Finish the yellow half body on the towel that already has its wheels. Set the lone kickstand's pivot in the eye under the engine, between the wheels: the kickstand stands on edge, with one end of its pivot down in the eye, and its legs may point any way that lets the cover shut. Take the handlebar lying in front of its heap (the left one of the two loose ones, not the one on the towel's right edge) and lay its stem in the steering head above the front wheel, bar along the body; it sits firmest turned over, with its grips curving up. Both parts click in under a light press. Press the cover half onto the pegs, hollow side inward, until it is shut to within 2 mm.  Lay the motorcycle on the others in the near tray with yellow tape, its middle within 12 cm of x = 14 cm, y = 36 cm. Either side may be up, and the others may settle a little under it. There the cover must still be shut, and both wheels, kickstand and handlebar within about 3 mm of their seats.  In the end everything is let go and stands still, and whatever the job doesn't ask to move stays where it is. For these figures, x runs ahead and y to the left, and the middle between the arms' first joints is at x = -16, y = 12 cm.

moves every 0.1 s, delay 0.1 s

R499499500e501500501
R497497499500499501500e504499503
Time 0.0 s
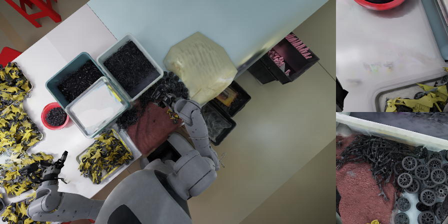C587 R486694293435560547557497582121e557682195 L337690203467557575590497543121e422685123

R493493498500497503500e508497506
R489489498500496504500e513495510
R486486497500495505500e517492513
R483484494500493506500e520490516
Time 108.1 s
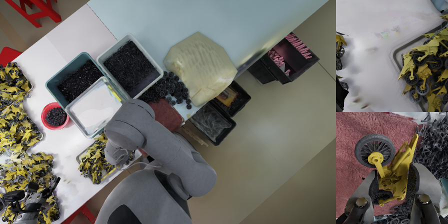C587 R435713223489598513420483558033e475589249 L338679175487564576599500517120e385586082

R472497486500491501490
R465496483499490501490
R478498490500494501490
R477498490500494502490
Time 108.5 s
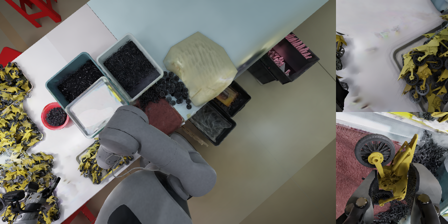C587 R426712218487599511415483549033e472590246 L338679175487564576599500517120e385586082

R472497486500491501490e491513497
R465496483499490501490e490516497
R478498487499495501490
R478498489500494501490
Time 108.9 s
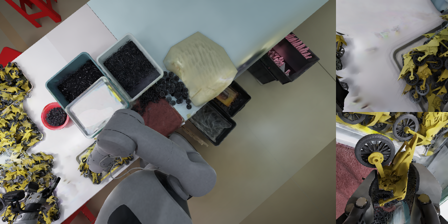C587 R415711213485598509410482539033e468594244 L338679175487564576599500517120e385586082

R472497486500491501490e491515495
R465496483499491502490e490519496
R478498487498495501490
R482504489499496501490
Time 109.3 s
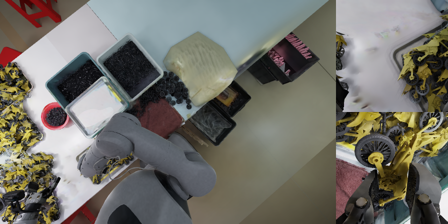C587 R404710208482598507406481529033e465600242 L338679175487564576599500517120e385586082

R482509489500496501490
R485509490500497500490e493521496
R490510492e495521500
R493511492
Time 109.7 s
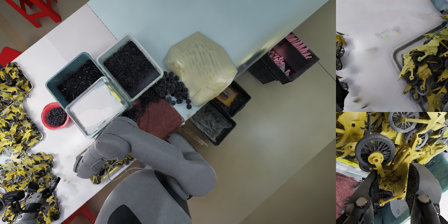C587 R398713205481598506405480524033e462605239 L338679175487564576599500517120e385586082

R496511494
R497509496
R498506498
R499504499
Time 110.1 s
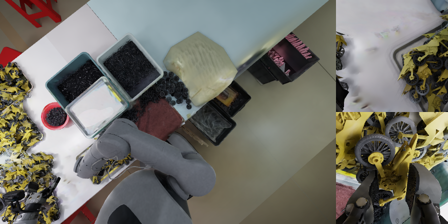C587 R396717203481598506405481524033e460610238 L338679175487564576599500517120e385586082

R499505499
R499505499e500508502
R500505499e501508503
R501505499
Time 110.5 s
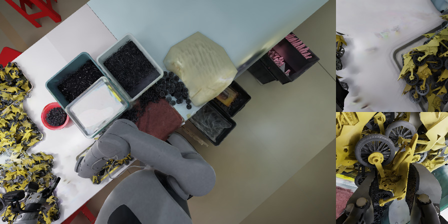C587 R395719202481598506405480524033e460612237 L338679175487564576599500517120e385586082

R500505500
R500503501
hold
hold
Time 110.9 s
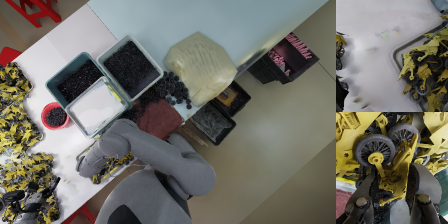C587 R396720202482598506405481524033e460614238 L338679175487564576599500517120e385586082

hold
R500501500
R500502500
R501502500500500500514
R501501499500500500506
hold
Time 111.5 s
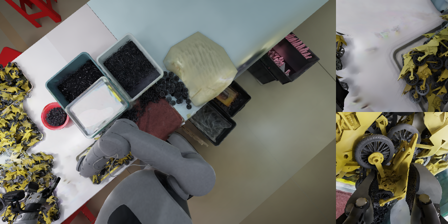C587 R396721202481598506405481524040e460614238 L338679175487564576599500517120e385586082

R501500499
R501496500
R501492500
R500482501497499501504
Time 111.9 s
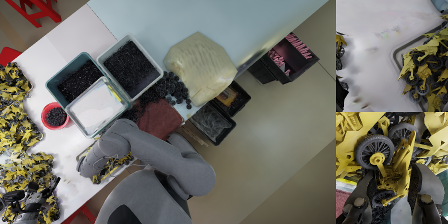C587 R396720202482598506405481524038e461612239 L338679175487564576599500517120e385586082

R501474502493499502500
R502465504488498503511
R504460505485497504509
R501473507491499503505
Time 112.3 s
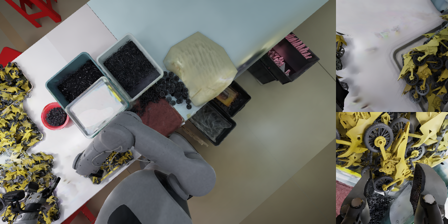C587 R397710201479597492404481523047e465608245 L338679175487564576599500517120e385586082

R499490506
hold
hold
hold
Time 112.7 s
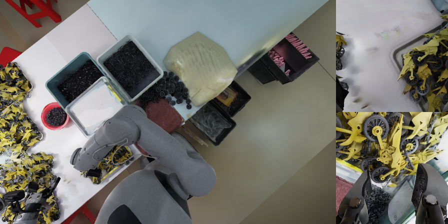C587 R397705203477597487405481524050e469605250 L338679175487564576599500517120e385586082

hold
hold
hold
hold
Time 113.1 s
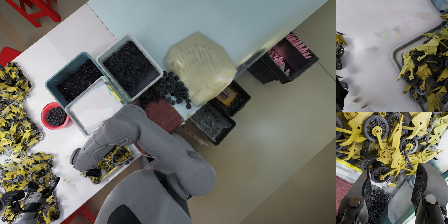C587 R397705203478597487405481524050e469605250 L338679175487564576599500517120e385586082

hold
hold
hold
hold
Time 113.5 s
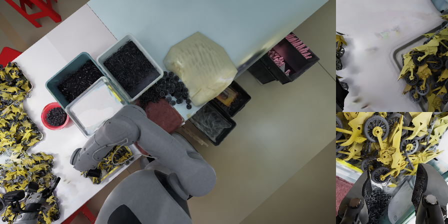C587 R397705203478597487405481524050e469605250 L338679175487564576599500517120e385586082

hold
hold
hold
hold
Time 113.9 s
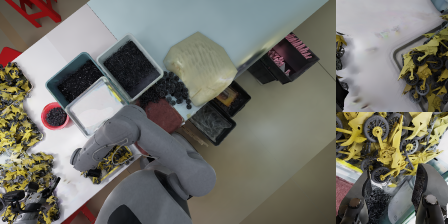C587 R397705203477597487405481524050e469605250 L338679175487564576599500517120e385586082

done
